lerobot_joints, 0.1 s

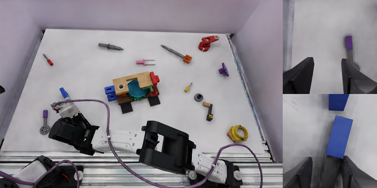R joints 77 139 101 -5 33 24, 210 258 19, 67 48 -57, 60 -80 3, 30. L joints 42 68 73 -57 24 28, 247 453 245, 69 6 -72, 10 -100 0, 30. Camera -2 3 704, 46 -3 -89, 0 -100 3
{"right_j1.pos": 77.2, "right_j2.pos": 139.0, "right_j3.pos": 101.4, "right_j4.pos": -4.6, "right_j5.pos": 33.4, "right_j6.pos": 24.4, "right_grip.pos": 35, "left_j1.pos": 41.6, "left_j2.pos": 68.3, "left_j3.pos": 73.3, "left_j4.pos": -57.1, "left_j5.pos": 24.5, "left_j6.pos": 28.0, "left_grip.pos": 35}

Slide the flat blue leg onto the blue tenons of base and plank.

{"right_j1.pos": 75.7, "right_j2.pos": 139.5, "right_j3.pos": 104.1, "right_j4.pos": -2.3, "right_j5.pos": 34.7, "right_j6.pos": 23.4, "right_grip.pos": 36, "left_j1.pos": 41.6, "left_j2.pos": 68.3, "left_j3.pos": 73.3, "left_j4.pos": -57.1, "left_j5.pos": 24.5, "left_j6.pos": 28.0, "left_grip.pos": 34}
